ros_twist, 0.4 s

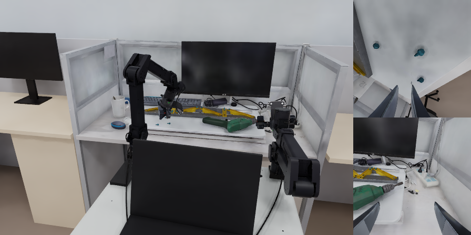R 243 -293 111, 99 2 -11, 3 -99 11, 88. L 293 274 48, 23 39 -89, -84 -39 -39, 21. Camera -964 -97 593, 90 20 -39, 22 -98 1

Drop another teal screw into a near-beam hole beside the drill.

right_twist: {linear: {x: 0.000, y: 0.000, z: 0.000}, angular: {x: 0.00, y: 0.00, z: 0.00}}
right_gripper: {position: 0.088}
left_twist: {linear: {x: -0.023, y: 0.007, z: -0.008}, angular: {x: 0.06, y: 0.44, z: -0.56}}
left_gripper: {position: 0.022}
